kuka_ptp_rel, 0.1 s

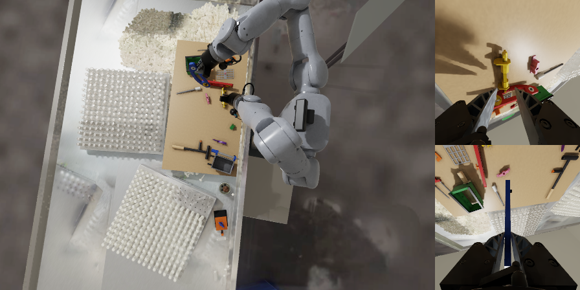R joints 37 -27 -9 -112 -7 -33 72, 459 -185 346, 58 16 -80, 3 98 22, 10. L joints 125 106 -137 -119 48 -1 -18, 323 -167 130, 42 -44 -79, 91 16 39, 33. Camera 334 175 1167, 1 -7 -100, -99 -10 0

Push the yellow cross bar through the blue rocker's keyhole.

R: GRIP(0.0)
L: PTP_REL {A1 3.25, A2 -0.51, A3 -0.09, A4 1.54, A5 2.23, A6 -1.72, A7 -1.84}
L: GRIP(32.5)
